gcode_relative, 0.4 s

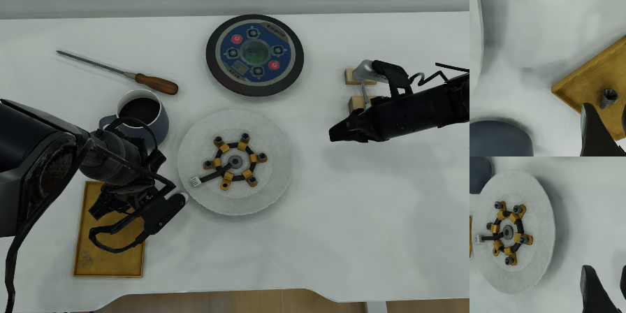R 389 -184 88, 15 64 -76, 27 -76 -59, 26. L 316 185 37, 19 17 -97, -68 74 -1, 27. Camera 8 34 863, 41 -4 -91, -5 -100 2

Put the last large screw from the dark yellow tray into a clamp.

T1 G91 G1 X0.0 Y0.0 Z0.0 A0.0 B0.0 C0.0 S26.1
T2 G91 G1 X-2.7 Y3.2 Z-5.7 A-0.2 B0.0 C-0.4 S27.5
